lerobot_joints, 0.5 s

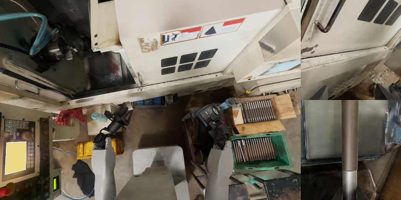R joints 30 -2 -22 114 55 -33 49, 333 -429 83, 47 -20 -86, 42 -81 41, 11. L joints -23 5 2 -120 26 32 35, 456 103 300, 71 -70 -11, -56 -65 50, 43. Torso joints -217. Base. Head -10 52. Camera 306 -71 1150, 23 5 -97, -9 -99 -8
{"right_j1.pos": 29.6, "right_j2.pos": -1.9, "right_j3.pos": -21.7, "right_j4.pos": 113.9, "right_j5.pos": 55.4, "right_j6.pos": -32.6, "right_j7.pos": 48.7, "right_grip.pos": 12, "left_j1.pos": -22.6, "left_j2.pos": 5.1, "left_j3.pos": 1.9, "left_j4.pos": -119.9, "left_j5.pos": 25.8, "left_j6.pos": 31.6, "left_j7.pos": 35.0, "left_grip.pos": 47, "t1.pos": -217.3, "forward.pos": 0.0, "left.pos": 0.0, "turn_left.pos": 0.0, "pan.pos": -10.0, "tilt.pos": 52.4}

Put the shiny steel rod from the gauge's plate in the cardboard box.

{"right_j1.pos": 35.6, "right_j2.pos": -0.4, "right_j3.pos": -32.6, "right_j4.pos": 122.9, "right_j5.pos": 40.8, "right_j6.pos": -34.1, "right_j7.pos": 52.3, "right_grip.pos": 0, "left_j1.pos": -22.6, "left_j2.pos": 5.1, "left_j3.pos": 1.9, "left_j4.pos": -119.9, "left_j5.pos": 25.8, "left_j6.pos": 31.6, "left_j7.pos": 35.0, "left_grip.pos": 49, "t1.pos": -217.3, "forward.pos": 0.0, "left.pos": 0.0, "turn_left.pos": 0.0, "pan.pos": -10.0, "tilt.pos": 52.4}
